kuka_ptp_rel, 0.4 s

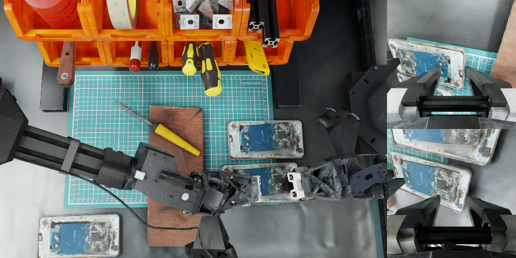R joints 44 -7 61 -46 20 170, -149 -242 32, -5 41 -91, 11 -90 -42, 40. L joints -18 43 -18 12 44 63, -156 -105 23, 1 -40 -92, -2 92 -40, 40. Camera -151 -9 689, 18 -4 -98, -2 -100 3

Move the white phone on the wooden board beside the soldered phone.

R: PTP_REL {A1 0.82, A2 0.61, A3 0.80, A4 -2.96, A5 -0.63, A6 3.87}
R: GRIP(39.7)
L: PTP_REL {A1 -0.12, A2 -0.61, A3 1.75, A4 0.06, A5 -1.08, A6 0.00}
L: GRIP(39.0)
